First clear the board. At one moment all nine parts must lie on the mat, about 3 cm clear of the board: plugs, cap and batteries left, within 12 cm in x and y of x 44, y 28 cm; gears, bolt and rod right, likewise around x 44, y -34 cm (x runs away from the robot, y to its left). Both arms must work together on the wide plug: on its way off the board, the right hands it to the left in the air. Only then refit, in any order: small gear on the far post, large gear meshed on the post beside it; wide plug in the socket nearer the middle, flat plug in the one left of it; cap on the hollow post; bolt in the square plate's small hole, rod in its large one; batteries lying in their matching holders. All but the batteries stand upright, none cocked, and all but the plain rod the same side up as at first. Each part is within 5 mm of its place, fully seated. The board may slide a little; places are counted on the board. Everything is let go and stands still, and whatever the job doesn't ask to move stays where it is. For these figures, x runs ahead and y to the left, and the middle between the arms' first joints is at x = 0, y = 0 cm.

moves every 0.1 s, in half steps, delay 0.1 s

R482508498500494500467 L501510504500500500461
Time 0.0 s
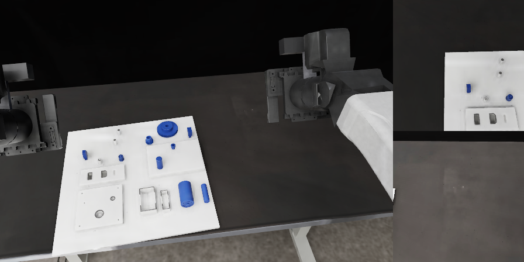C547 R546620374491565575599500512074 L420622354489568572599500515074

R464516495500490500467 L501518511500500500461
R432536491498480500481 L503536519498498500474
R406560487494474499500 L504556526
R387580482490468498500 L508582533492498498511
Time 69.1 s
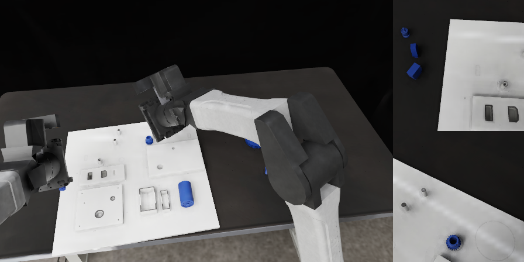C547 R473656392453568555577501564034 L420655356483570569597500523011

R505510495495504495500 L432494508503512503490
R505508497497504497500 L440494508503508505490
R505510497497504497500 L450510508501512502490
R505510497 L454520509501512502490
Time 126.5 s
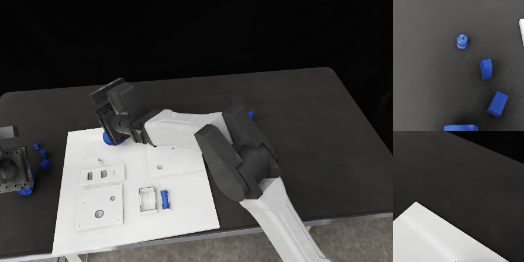C547 R439664401437550559569501572030 L387673366487571569598500518030

R513528491500502500490
R521528497502506499490
R510514494500500500490
R504516483494494499490
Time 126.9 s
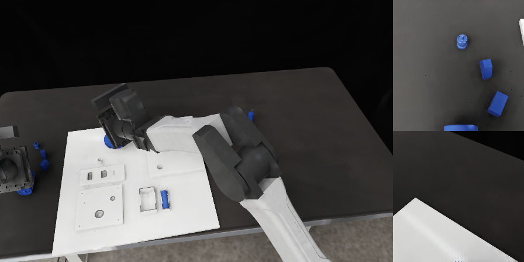C547 R439667401436547560569501573030 L387673366487571569598500518030

R511516488493500494490
R521518499496506491490
R512516493494502492490
R504518484491494494490
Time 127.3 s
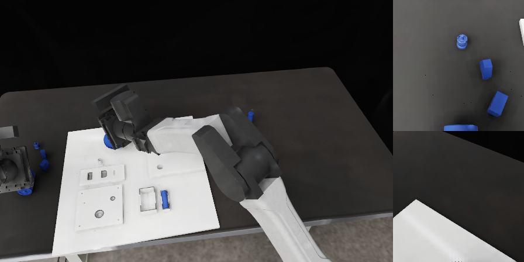C547 R439667401435546560569501573030 L387673366487571569598500518030

R510518494494500492490
R516520502494506490490
R509520496494502492490
R499520487491494494490
R507522498494500492490
R513522505494506490490
R506522500494502492490
R496522491491494494490
R505518497494500492490
R513516507496506491490
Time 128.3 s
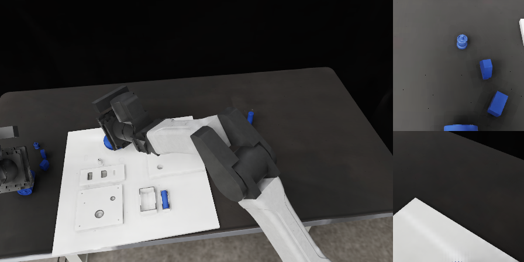C547 R438668401435547560569501573030 L387673366487571569598500518030

R508516502492502490490
R501518494488498489490
R498520491488496489490
R503522497487498486490
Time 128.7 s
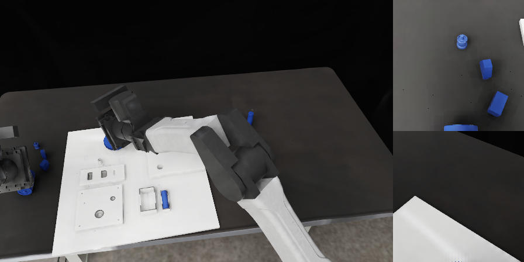C547 R438669401436549559569501573030 L387673366487571569598500518030

R508524500487502484490
R510524502487504484490
R508526500486502484490
R507528496484500482490
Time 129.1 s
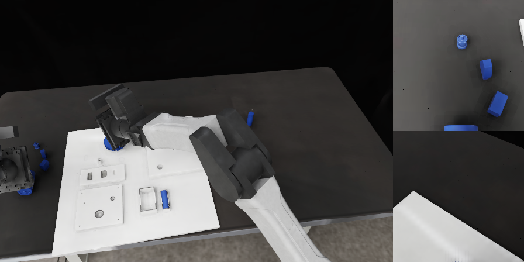C547 R438670401438554557569501573030 L387673366487571569598500518030

R507524496486500484490
R510516494490500489490
R510516494492500492490
R510516494494500492490
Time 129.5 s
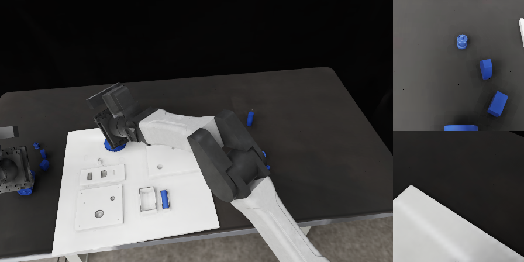C547 R438671402440558555569501573030 L387673366487571569598500518030

R510514494494500492490
R510516494494500492490
R510514494494500492490
R510514494495500495490
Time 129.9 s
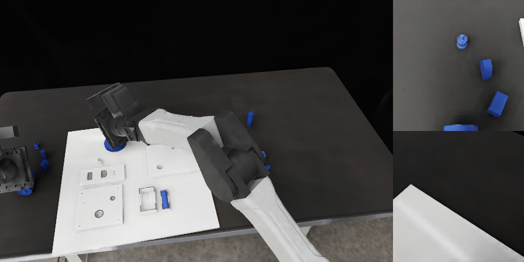C547 R438671402441559555569501573030 L387673366487571569598500518030

R510514494495500495490
R508514494497500495490
R508512494
R508512494
R508514494
R508512494
R508512494
R508512494
R508512494
R507512496
R507512496
R492484500503498505520 L494466507503500503490
R474456506507498512520 L490430514509500506490
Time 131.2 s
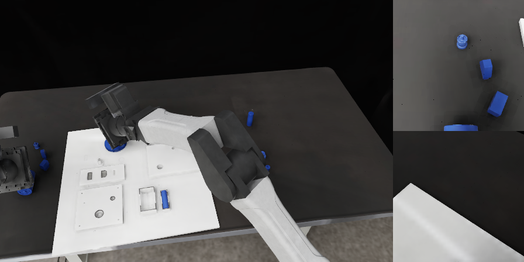C547 R438671401441560554569501573030 L387673366487571569598500518030

R476456506507498512519 L495404513509500506490
R470446511511498515500 L498382508509500506490
R486422505511500515500 L526396494505500505490
R501396496511500515500 L552424480498500501490
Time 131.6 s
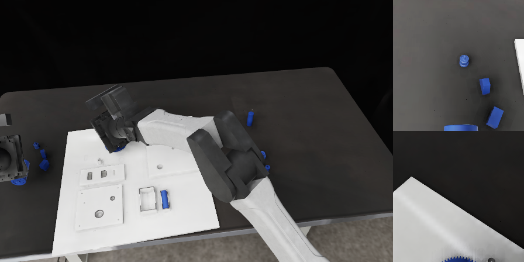C547 R438673400442561554568501573049 L386662369485568572598502519030

R504390493511500515500 L563462473492500498490
R521384491511504515500 L568490470489498495490
R530376495516508518500 L566502467488496497490
R542364498519510521500 L571508464490494499490
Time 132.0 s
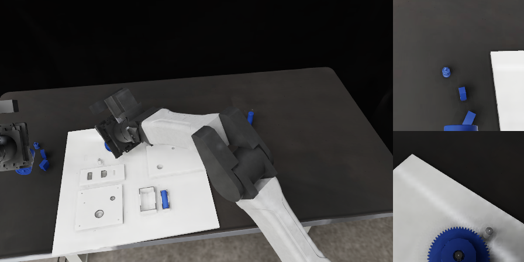C547 R446674394447568550568500573049 L395654369486568572599503516030

R512356518524510527500 L551506470492496498490
R480356536527508532500 L524500477496494499490
R458368545529504534500 L502498484498494500490
R483380533527508534500 L519498480498494501490
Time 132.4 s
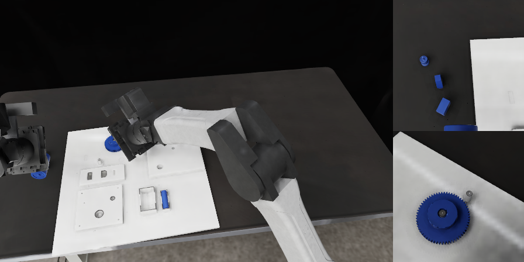C547 R455671390451571550571499571049 L403655367487570570599503515030

R511380523529512532500 L543498478496494501490
R536376520529518532500 L560498474496496501490
R516368535532516535500 L553498478
R514370541534516536500 L550500475496494499490
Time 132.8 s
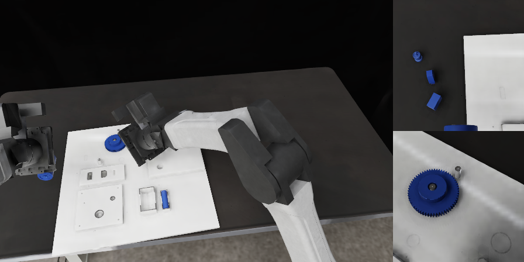C547 R464671386455573551574498568049 L409655366486571569599504515030

R515374539536518538500 L548502475496492501490
R528376530534518536500 L557502471493492502490
R507374537534516536500 L548500475496494501490
R505372545538516537500 L544500474496494501490
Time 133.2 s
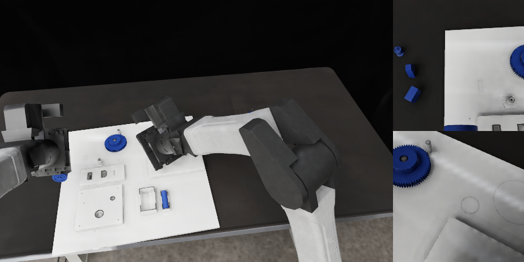C547 R476671382460573555579497562049 L418655364486572568599505514030

R512376542540516537500 L542502473496492501490
R531384533537518534500 L553504470495492503490
R514386541537516534500 L546502474496494501490
R511384546537516534500 L543502476496492501490
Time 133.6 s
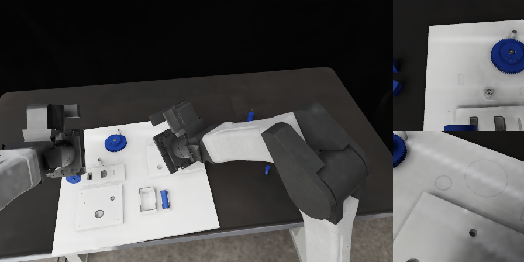C547 R487669379464572559583497556049 L427656363486573566599507514030

R514386543539516535500 L543502478496492501490
R530388535539518533500 L552500482495492503490
R516390541537516532500 L543498486498494501490
R515390545539516533500 L541500486498492501490
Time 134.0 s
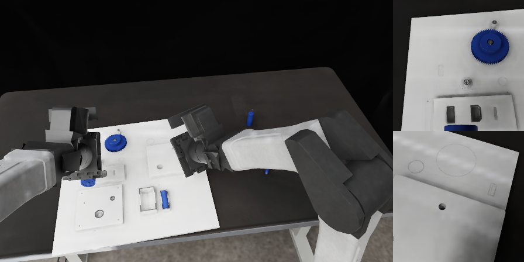C547 R498669377468571563587496549049 L435656361485575565599508514030

R518392544539516533500 L540504488498490501490
R537398534538518530500 L550508488496490501490
R520396542538514528500 L544506490496494501490
R520396544538514528500 L542504490498492500490
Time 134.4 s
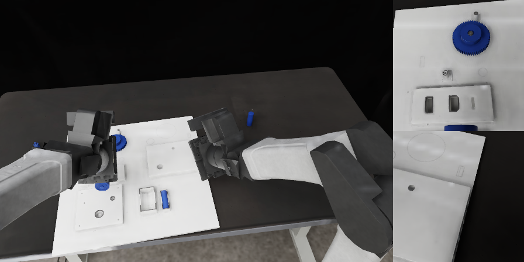C547 R509668374473570566591496542049 L444658359484576563599509514030

R524400543541514527500 L542504490500492500490
R539404535539516526500 L552506489502492500490
R525404541539514524500 L543504492
R522404543539512524500 L541504492502494500490
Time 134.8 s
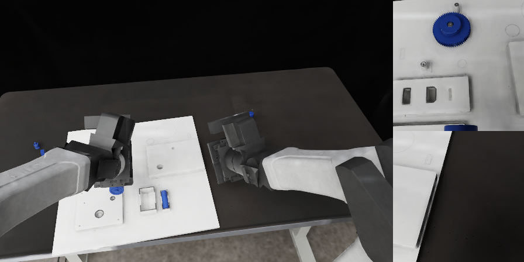C547 R520667371478569569594496534049 L452660358484577562599509514030

R528404542540512522500 L541502494502492499490
R545408534540514522500 L549504494502492499490
R529408540538510520500 L543502494502494499490
R527410540539508518500 L534502494500494500490
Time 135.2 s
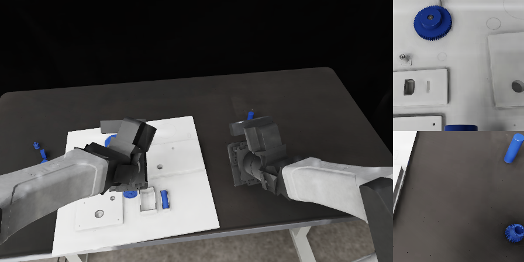C547 R531666369484567573597497524049 L460662356484577562599509514030

R526414537537506518500 L524498496502492500490
R531418533537506516500 L524498496502492500490
R530418535535506515500 L524500494
R509420539536500513500 L516498496
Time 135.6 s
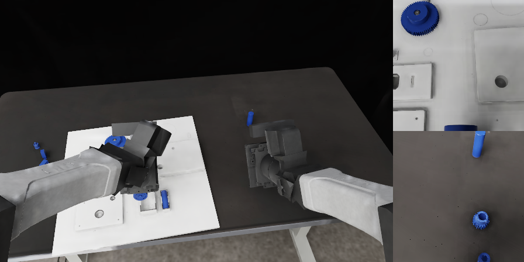C547 R540665367489565575599498516049 L465663356484577562598509515030

R500424539532498512500 L509500496
R498430539530496512500 L505500495
R502430540530498512500 L506502493500498502490
R500432539531498510500 L506502493
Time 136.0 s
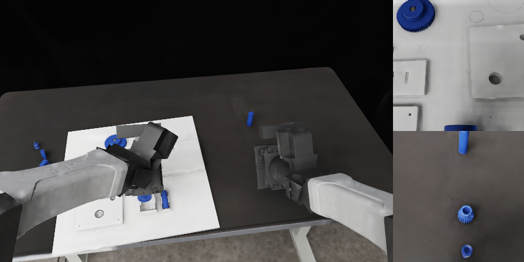C547 R544665366491565576599498513049 L467663355483577562598509516030

R496430540532498510500 L504504493
R495430542532496510500 L504502493
R497428545533498508500 L504502493
R499428545533498508500 L504504493499498504490
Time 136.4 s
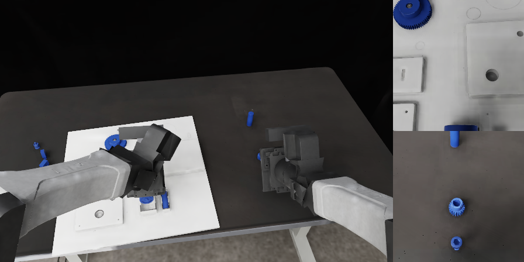C547 R547667364492566575599499512049 L468664354483577562598509516030

R492426548533496508500 L501504494
R488426548533496508500 L497502495
R483426549533496508500 L497498497
R483424549535496509500 L499496498
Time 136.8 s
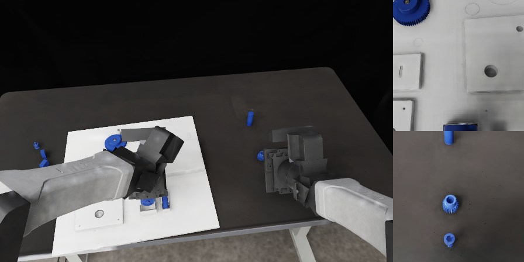C547 R549667364493566575599499511049 L468665354482577561598510516030

R483424551535496509500 L500494498
R483424551535496509500 L500494500
R483428549533496508500 L500496500
R486438546529498507500 L500496502
